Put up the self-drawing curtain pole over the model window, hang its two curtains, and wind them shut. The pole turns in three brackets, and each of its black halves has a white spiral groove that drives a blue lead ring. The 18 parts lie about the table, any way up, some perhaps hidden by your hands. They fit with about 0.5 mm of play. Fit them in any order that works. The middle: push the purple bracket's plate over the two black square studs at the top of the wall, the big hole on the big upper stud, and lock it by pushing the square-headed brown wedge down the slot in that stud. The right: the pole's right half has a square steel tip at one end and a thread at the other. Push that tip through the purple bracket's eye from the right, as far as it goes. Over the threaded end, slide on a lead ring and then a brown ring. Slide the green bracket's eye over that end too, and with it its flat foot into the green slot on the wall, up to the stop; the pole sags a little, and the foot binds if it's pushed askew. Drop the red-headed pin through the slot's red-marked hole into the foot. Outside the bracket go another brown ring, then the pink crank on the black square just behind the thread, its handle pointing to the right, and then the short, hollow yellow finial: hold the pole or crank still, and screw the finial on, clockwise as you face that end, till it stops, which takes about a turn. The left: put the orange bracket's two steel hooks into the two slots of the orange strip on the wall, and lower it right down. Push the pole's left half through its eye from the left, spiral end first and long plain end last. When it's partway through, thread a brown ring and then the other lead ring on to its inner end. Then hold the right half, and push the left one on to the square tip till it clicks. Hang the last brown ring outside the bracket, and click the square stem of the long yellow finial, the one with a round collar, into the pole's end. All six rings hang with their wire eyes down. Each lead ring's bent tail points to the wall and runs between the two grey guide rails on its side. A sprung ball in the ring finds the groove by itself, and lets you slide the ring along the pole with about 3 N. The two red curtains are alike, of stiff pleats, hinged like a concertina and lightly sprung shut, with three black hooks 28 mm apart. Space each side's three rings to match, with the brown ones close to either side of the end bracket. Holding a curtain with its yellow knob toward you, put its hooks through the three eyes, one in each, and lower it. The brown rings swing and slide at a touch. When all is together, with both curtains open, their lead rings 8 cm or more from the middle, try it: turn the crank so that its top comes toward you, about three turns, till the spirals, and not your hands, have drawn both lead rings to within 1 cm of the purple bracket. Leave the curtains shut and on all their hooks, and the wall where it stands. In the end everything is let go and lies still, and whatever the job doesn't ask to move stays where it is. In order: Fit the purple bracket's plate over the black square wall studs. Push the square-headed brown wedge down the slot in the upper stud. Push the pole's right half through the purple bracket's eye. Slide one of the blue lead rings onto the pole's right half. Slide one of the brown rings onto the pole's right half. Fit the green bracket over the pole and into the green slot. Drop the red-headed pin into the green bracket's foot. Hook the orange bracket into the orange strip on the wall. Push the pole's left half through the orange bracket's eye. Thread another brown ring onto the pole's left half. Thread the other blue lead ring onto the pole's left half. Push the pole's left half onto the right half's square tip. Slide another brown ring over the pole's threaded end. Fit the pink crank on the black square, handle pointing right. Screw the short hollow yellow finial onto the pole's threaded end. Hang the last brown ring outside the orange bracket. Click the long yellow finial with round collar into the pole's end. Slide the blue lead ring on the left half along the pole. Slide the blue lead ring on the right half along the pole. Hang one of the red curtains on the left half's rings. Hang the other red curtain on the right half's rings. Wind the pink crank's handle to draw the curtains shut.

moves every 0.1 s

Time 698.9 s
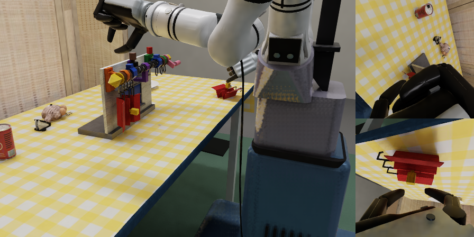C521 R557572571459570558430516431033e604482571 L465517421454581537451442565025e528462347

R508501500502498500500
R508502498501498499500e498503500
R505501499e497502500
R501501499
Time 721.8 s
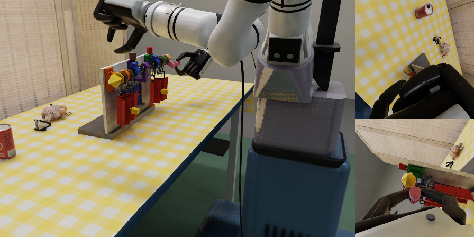C521 R498550541411481459475596509014e552453551 L465517421454581537451442565027e528462347

R492510502
R491509503
R490507503
R489506504
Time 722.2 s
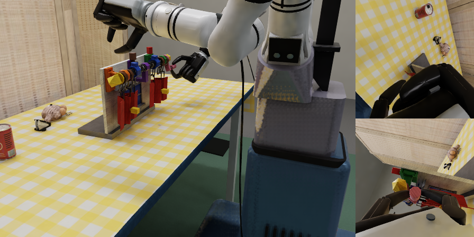C521 R494553542411481459475596509014e550456551 L465517421454581537451442565027e528462347

R488504504
R488502504
R488499504
R488497504
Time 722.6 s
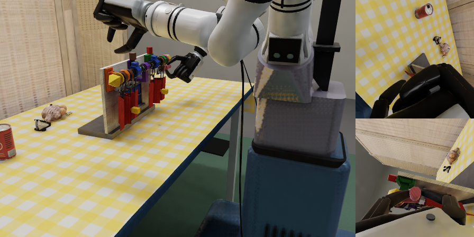C521 R489553544411481459475597508014e549458550 L465517421454581537451442565027e528462347

R489495504
R489493504
R489490504
R488487504
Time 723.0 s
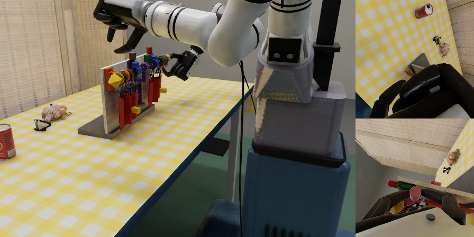C521 R486551545411482459477597509014e548456548 L465517421454581537451442565027e528462347

R490484503
R492483502
R495483501
R498483500
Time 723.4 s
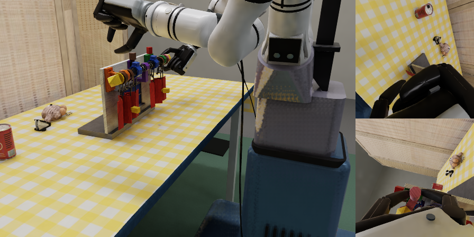C521 R483545547411482459476597510014e548452547 L465517421454581537451442565027e528462347

R501483499
R503483498
R506485497
R508487496
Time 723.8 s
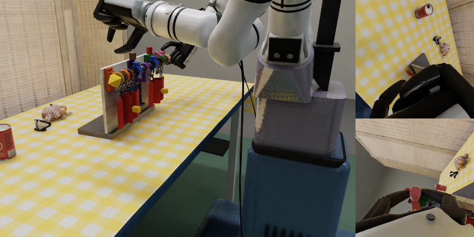C521 R484539546411481459476597509014e550447546 L465517421454581537451442565027e528462347

R509489495e502489495
R511490494e502489495
R513492494
R514494494
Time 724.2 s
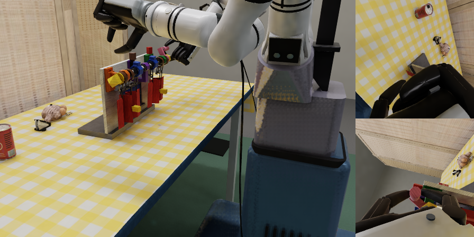C521 R488536545411481459475596510014e551443545 L465517421454581537451442565027e528462347

R514497493
R514499493
R509500495
R508502495
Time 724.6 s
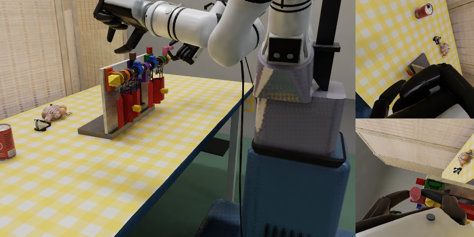C521 R492535543411481459475596510014e553441545 L465517421454581537451442565027e528462347

R509503495
R510504495
R507503496
R506504496
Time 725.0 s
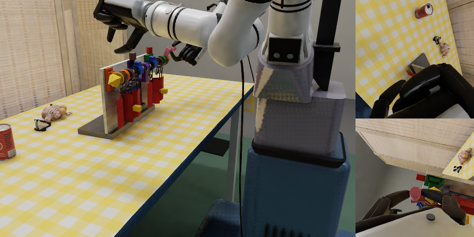C521 R495536542411481459475596509014e553441546 L465517421454581537451442565027e528462347

R506505496
R507505495
R507506495
R505504497
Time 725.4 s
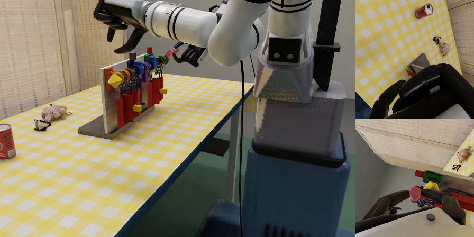C521 R497537542411481459475596510014e553442547 L465517421454581537451442565027e528462347

R502502498
R501501498
R500500498
hold
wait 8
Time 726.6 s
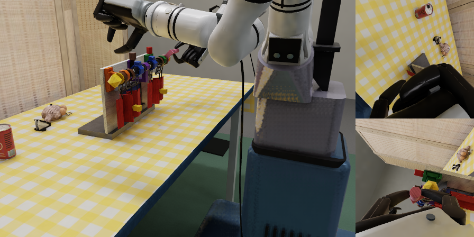C521 R497538542411481459475596509014e553443547 L465517421454581537451442565027e528462347

R504505497
R507509496
R508512496
R505511496
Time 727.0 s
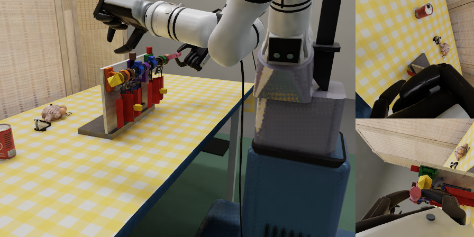C521 R500541541411482458476596510014e553445548 L465517421454581537451442565027e528462347

R503512497
R502513498
R500513499
R499513499
